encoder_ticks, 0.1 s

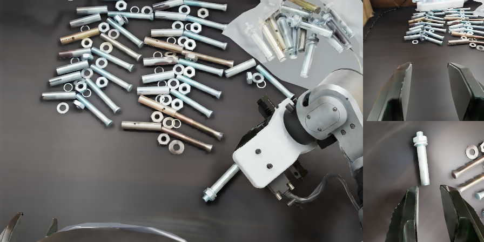R joints -57 -31 26 42 -17 -42 88, 274 -86 44, -20 48 -86, 71 67 21, 21. L joints 52 11 -5 -45 -5 -7 -6, 157 155 104, 95 -9 -29, -10 -99 -2, 35. Camera 85 -19 759, 31 3 -95, 9 -100 0
1394,1692,2345,2525,1858,1568,3050,21,2643,2178,1986,1538,1990,1973,1978,35

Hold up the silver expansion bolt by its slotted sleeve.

1409,1689,2340,2505,1849,1567,3054,21,2643,2178,1986,1538,1990,1973,1978,34
